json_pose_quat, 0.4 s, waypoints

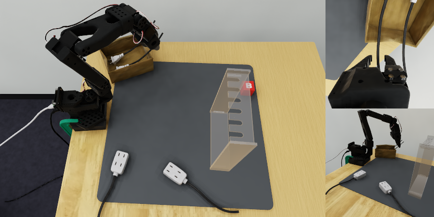R 156 153 84, 30 28 -91, -51 85 9, 21. Camera 151 -293 578, 3 45 -89, 100 -7 0
{"arm": {"position": [0.156, 0.153, 0.084], "rotation": [0.187, -0.251, 0.945, 0.099], "gripper": 0.021}}

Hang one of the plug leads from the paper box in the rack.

{"arm": {"position": [0.154, 0.156, 0.085], "rotation": [0.187, -0.249, 0.945, 0.099], "gripper": 0.000}}
